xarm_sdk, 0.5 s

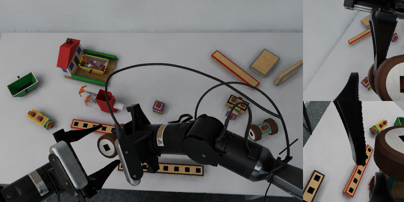R 172 97 273, 19 76 -63, 78 27 56, 31. L 149 125 296, 60 -73 -34, -78 -43 -46, 77. Camera 1 -6 849, 41 6 -91, 1 -100 -6
right.set_servo_cartesian([171.9, 96.9, 273.2, 138.0, -32.6, 135.1])
right.set_gripper_position(262)
left.set_servo_cartesian([149.4, 124.5, 296.1, -126.4, -55.4, -109.4])
left.set_gripper_position(655)

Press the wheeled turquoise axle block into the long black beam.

right.set_servo_cartesian([172.5, 90.0, 256.5, 139.6, -28.4, 135.9])
right.set_gripper_position(0)
left.set_servo_cartesian([137.1, 151.2, 297.2, -129.4, -56.1, -104.0])
left.set_gripper_position(660)
